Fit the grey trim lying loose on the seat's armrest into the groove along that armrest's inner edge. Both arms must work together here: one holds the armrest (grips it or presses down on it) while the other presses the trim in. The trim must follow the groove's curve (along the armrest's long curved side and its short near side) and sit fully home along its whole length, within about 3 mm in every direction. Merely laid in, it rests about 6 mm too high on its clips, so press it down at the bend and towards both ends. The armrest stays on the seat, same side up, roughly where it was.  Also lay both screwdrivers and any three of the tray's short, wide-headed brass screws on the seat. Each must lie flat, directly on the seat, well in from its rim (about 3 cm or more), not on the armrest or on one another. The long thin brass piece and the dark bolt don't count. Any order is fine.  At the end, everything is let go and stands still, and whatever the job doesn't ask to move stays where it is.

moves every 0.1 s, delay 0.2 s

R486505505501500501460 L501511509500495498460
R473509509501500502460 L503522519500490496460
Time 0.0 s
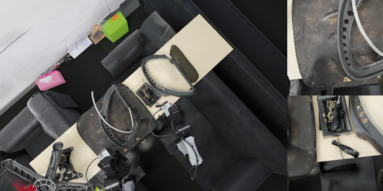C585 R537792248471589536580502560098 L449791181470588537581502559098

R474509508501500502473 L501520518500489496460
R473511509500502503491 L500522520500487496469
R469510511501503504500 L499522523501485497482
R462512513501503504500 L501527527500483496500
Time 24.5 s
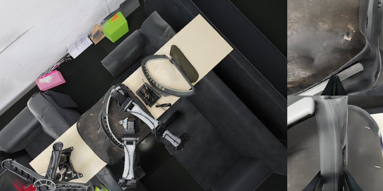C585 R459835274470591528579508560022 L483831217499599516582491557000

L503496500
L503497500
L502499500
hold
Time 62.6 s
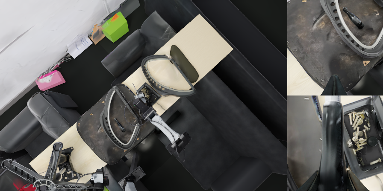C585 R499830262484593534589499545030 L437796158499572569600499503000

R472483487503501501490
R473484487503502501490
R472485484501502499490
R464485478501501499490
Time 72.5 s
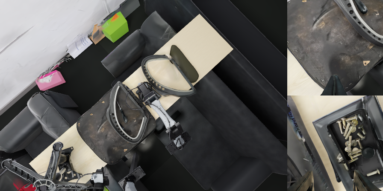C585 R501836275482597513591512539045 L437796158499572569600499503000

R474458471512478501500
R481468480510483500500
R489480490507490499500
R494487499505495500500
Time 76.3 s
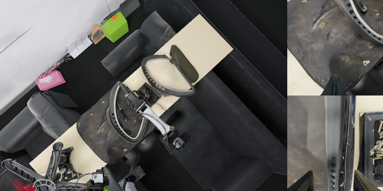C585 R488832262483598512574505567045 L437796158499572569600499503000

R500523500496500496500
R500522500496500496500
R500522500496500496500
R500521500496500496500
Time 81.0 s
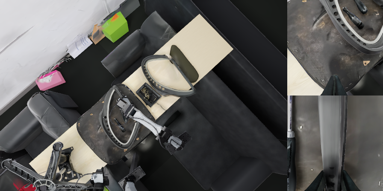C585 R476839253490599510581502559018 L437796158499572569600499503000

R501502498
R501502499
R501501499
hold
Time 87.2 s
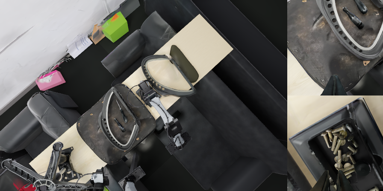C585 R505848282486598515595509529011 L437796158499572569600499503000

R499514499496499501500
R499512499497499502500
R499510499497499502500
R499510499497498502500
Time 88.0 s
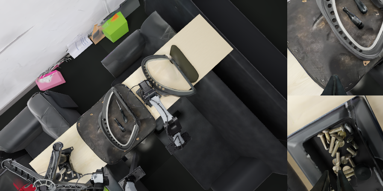C585 R505851282486598513595510529011 L437796158499572569600499503000

R499504499
hold
hold
hold
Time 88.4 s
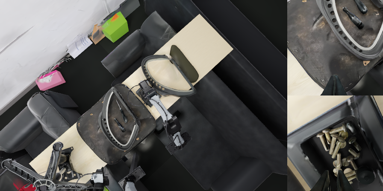C585 R505853282485598510595511530011 L437796158499572569600499503000

hold
R501506499499500499500
R502512498498500498500
R502515498497500498500
R502512498497500498500
R502510499
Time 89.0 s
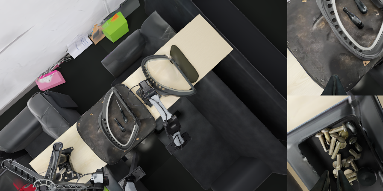C585 R505855282486599509595511530011 L437796158499572569600499503000

R501507499499500499500
R501507499499500499500
R501509498498500499500
R501511498498501498500
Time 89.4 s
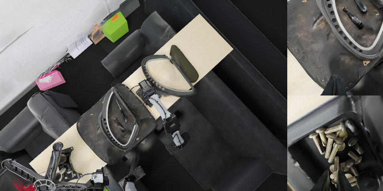C585 R506859281488599506595510530011 L437796158499572569600499503000

R501509498
R501505499
R500502500
hold
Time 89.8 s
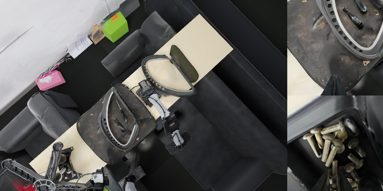C585 R506861281489599504595509529011 L437796158499572569600499503000

hold
R500501500500500500489
R500501500500500500489
hold
hold
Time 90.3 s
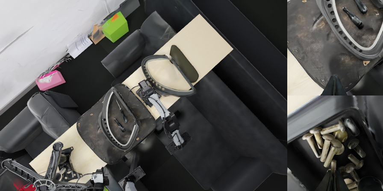C585 R506862281489599504595509529005 L437796158499572569600499503000

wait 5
R499490501502500501496
R498479503504500502497
R497467505507500504497
R496456506509500506496
R495440500512499509497
R493428494513498512497
R490435480510496514497
R487449469505495515497
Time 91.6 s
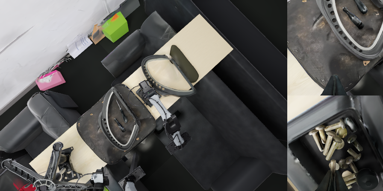C585 R506855280486599508595511530004 L437796158499572569600499503000

R487465462501493514497
R484475457499492514497
R482477454498492514497
R483476455498492514497
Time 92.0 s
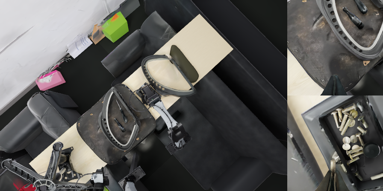C585 R506845274476596512593519533004 L437796158499572569600499503000

R482478456499492515497
R483481455498492516497
R484484455497493514497
R486491460496493512497
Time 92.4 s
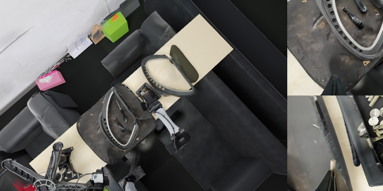C585 R503845259464593506587531539004 L437796158499572569600499503000

R487495467497495511497
R489497472497496509497
R490495476497496508497
R490490482498497507497
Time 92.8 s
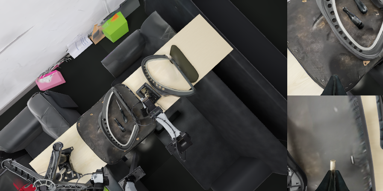C585 R500848247457590499581540542004 L437796158499572569600499503000

R491489487499498506497
R492489491500498505497
R493490493500499504497
R493492495500499503497
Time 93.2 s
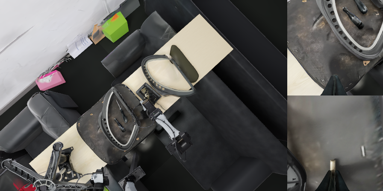C585 R500852243455589494580543542004 L437796158499572569600499503000

R493494495499499502497
R493496494
R494498494498499502497
R494498495
R495497495
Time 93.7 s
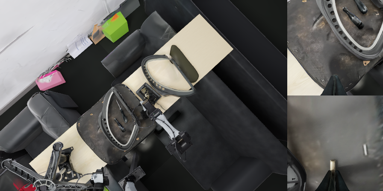C585 R500852242455589493580544541004 L437796158499572569600499503000

R495497495
R496498495
R496497496
R496498495
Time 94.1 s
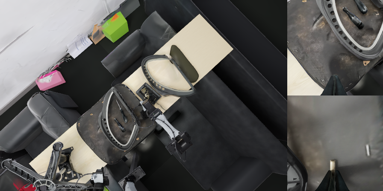C585 R499852242454589493579544541004 L437796158499572569600499503000

R496497496
R497498497
R498498499
R499498500
R499498500
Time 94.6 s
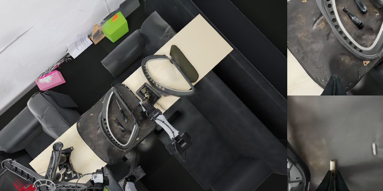C585 R498852241454588491579545541004 L437796158499572569600499503000

R499498500
R499498500
R499498501
R500498501
R500498501
R500498501
R499498501
R499498501501500500521
R499498501501500500521
R500498502501500500514
R502500503
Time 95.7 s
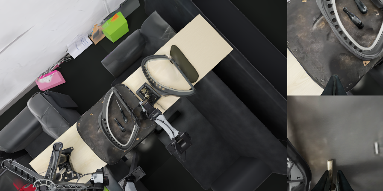C585 R498852240453588491579546541017 L437796158499572569600499503000

R502500503
R502500503
R501487508505502501500
R501473513508503502500
R503470526510509498500
R504469538511514495500
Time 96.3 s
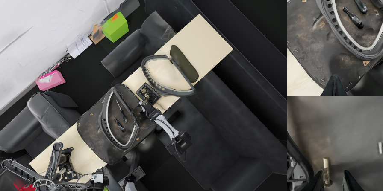C585 R498852240454588491579546541023 L437796158499572569600499503000

R506479545509518492500
R511489547507520489500
R513501548505522486500
R514508547504522485500
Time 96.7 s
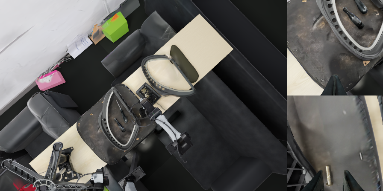C585 R498843248458591503584538538023 L437796158499572569600499503000

R514508547504522485500
R516507548505522485500
R516508548505522485500
R516509547505522485500
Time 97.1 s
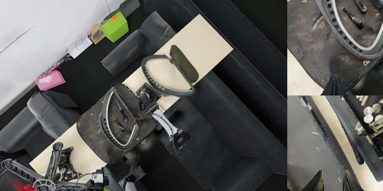C585 R501844263475596514596522520023 L437796158499572569600499503000

R516511544505521485500
R515510539504519486500
R513509533504516488500
R510506524504512493500
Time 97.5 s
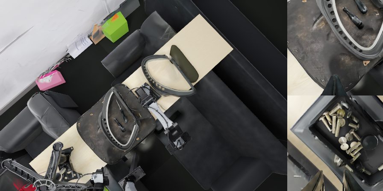C585 R504847275494598520600506502023 L437796158499572569600499503000

R510508519503510494500
R510509516501508494500
R509511516501507495500
R508513514500507495500
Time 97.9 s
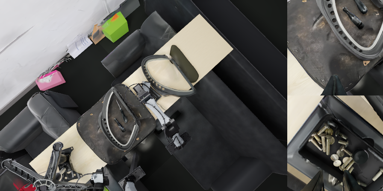C585 R506848281505597522600497491023 L437796158499572569600499503000

R508511512500506495500
R507510512501506496500
R507510512501506496500
R508509511500506496500
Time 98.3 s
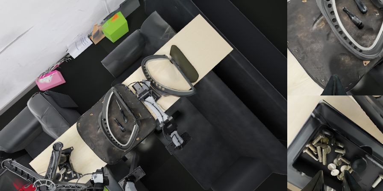C585 R506851284510597521599493488023 L437796158499572569600499503000

R507508509500505497500
R506506507501504498500
R506504506501503499500
R505504506
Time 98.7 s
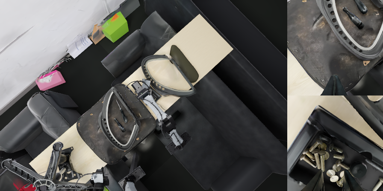C585 R507852286513597521598490484023 L437796158499572569600499503000

R505504505
R504504504
R503504503
R501502501
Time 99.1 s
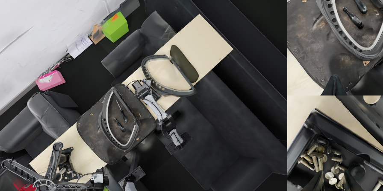C585 R508853286514597521598489483023 L437796158499572569600499503000

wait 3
R500504501499499502500
R501507501497499503500
R501510500496499505500
R501513498495498505500
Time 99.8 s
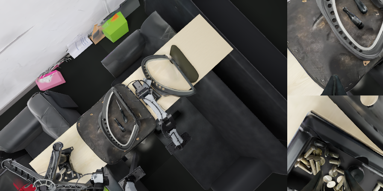C585 R509853287515597521598489481023 L437796158499572569600499503000

R499515496494496506500
R500517492493495505500
R499515492493495505500
R499511491494496503500
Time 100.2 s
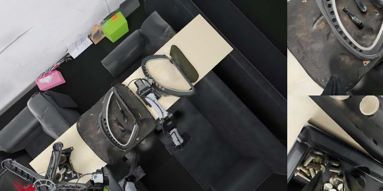C585 R510855289510597520598494480023 L437796158499572569600499503000

R498508492496496502500
R498508492496497501500
R498507492496497501500
R498507492496497501500
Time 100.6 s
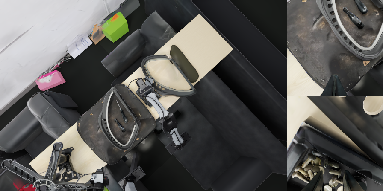C585 R510857289508598518598495481023 L437796158499572569600499503000

R499507493497497501500
R499504495
R499501498
R499498500
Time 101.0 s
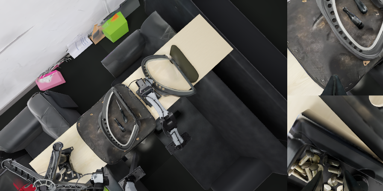C585 R510859287507599515598495483023 L437796158499572569600499503000

R499497501
R500497501
R500497501
R500497501
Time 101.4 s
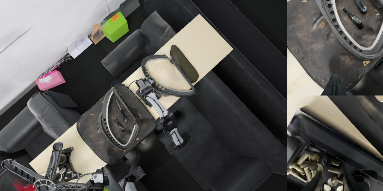C585 R510859287507599514599496484023 L437796158499572569600499503000

R500497501
R500497501
R500497501
R500497500
R500500500500500499500
R500503499
R500506499499500499500
R501509498498500498500
R501512498497500498500
R501513498497500498500
R501513498497500498500
R501512498497500498500
R501511498498500498500
R501511498498500498500
R501509498
R501505499
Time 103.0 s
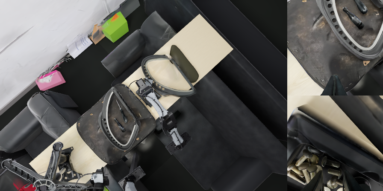C585 R510861287507599513599495484024 L437796158499572569600499503000

hold
hold
hold
R500500501500500500486
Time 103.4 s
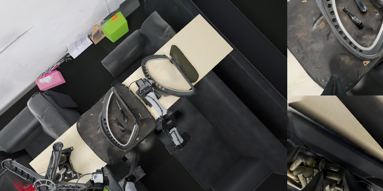C585 R510863286508599512599494484024 L437796158499572569600499503000

R500500501500500500486
R499499501500500500493
R499499501500500500495
R499499501500500500495
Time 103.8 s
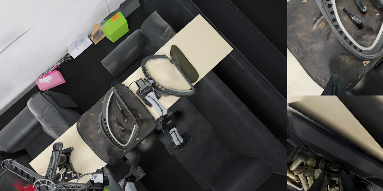C585 R510863286508599512599494484016 L437796158499572569600499503000

R500500501500500500494
R500499501501500500504
hold
hold
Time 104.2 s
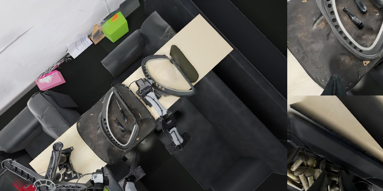C585 R510863287508599512599494484016 L437796158499572569600499503000

hold
R499489502502500501500
R498478503504500503500
R496466506507500505500
R495455507510500506500
R494439498512498510500
R494428489514496513500
R495439474511493513500
R493458462507490512500
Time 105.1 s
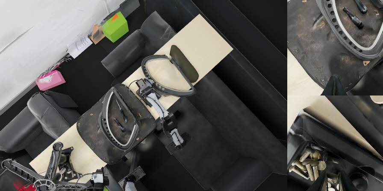C585 R510855287504598517599498484016 L437796158499572569600499503000

R492476452502488510500
R490486448499487510500
R490486449500486511500
R491484450501486512500
